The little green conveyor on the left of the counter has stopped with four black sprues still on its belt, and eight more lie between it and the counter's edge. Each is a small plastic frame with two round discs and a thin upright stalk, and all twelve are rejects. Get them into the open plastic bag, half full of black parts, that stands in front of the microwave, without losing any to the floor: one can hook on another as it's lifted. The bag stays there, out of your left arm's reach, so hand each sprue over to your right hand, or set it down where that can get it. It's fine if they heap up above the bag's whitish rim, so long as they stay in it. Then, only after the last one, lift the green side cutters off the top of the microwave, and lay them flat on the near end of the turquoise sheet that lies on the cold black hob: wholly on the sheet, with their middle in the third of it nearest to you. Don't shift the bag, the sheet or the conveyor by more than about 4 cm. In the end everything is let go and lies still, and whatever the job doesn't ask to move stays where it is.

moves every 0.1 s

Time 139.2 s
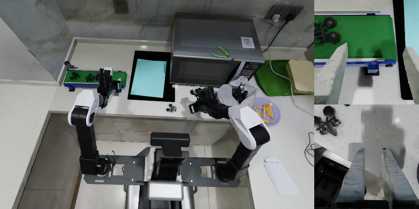C563 R549719363474579556591501541023 L435711400508551586600499491064

R470500499505493502500 L462499505500493500500
R470500498505493503500 L462500505500493500500
R471500498504494503500 L463500504499493500500
R479495501504496502500 L476500502499495500500
R481493502505496502500 L480499502500496500500
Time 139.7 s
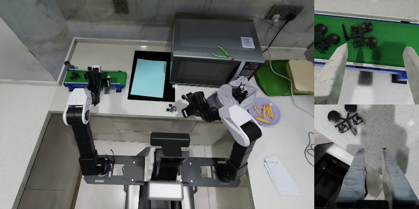C563 R538725360470579553587500550023 L418711403497551586600499504064

R481492503505496503500 L480500502500496501500
R480492502505496503500 L479501502500496501500
R483492503505497503500 L483501502499497500500
R485490504505497504500 L486501501499497500500
R487489504504498503500 L488500501
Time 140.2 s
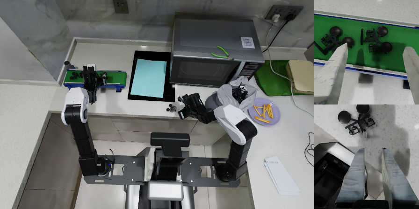C563 R534728358467579551585500553023 L410710405493551586600499509064

R487488505505498503500 L490501500500498500500
R486487505505498504500 L491501500
R487487505505498504500 L492501501499499500500
R487487505505498504500 L491500501500498500500
R488486506505498504500 L492500500
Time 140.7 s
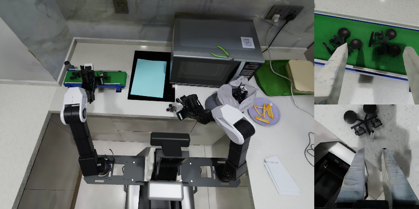C563 R531729358466579551583500555023 L407710405490551586599499512064

R490486506505499503500 L496501499
R492485507505499503500 L498501499
R492484507505499504500
R492484507505500504500
R493484507505500504500
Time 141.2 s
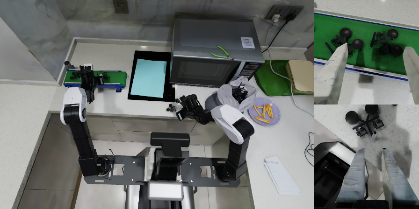C563 R531729358466579551583500555023 L406710405490551586599499512064

R494488505504499503500
R496491504503500502500
R498494502
R499497501
hold
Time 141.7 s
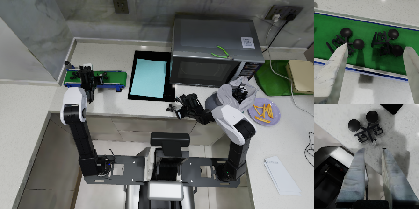C563 R529727359464577553583500556023 L406710405490551586599499512064

hold
hold
hold
R498505502 L499505506499500500462
R497510504 L498511511499500500462
R496514506 L498516515500500500476
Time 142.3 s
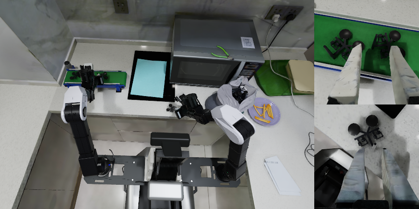C563 R529726360463575554583500556023 L406712407490551585599499512032

R496518505 L498517514500500500495
R497514504 L499510510
R498512503 L500507509
R497510503 L500506509
R497510503 L500506509
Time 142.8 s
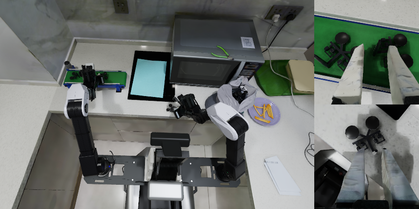C563 R527732362463576554583500556023 L405718412490551585599499512027

R498509502 L500508507
R499507501 L500504505
R499506501 L500503505
R498506502 L500503506
R498507503 L500505507
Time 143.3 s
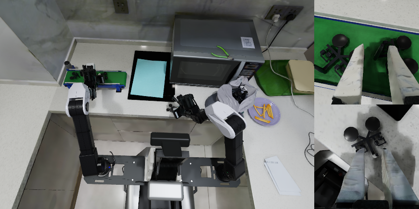C563 R527734363464576554583500556023 L404721415490551585599499512027

R498507502 L500505506
R499505501 L501502503
R500503500 L501499502
L501498501
L501498501
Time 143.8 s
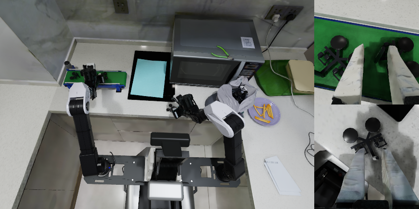C563 R526735364464576554583500556023 L404722416490551585599499512027

hold
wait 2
R500501500500500500476 L501500500500500500473
R500501500500500500476 L501500500500500500473
R500500500500500500489 L501500500500500500487
hold
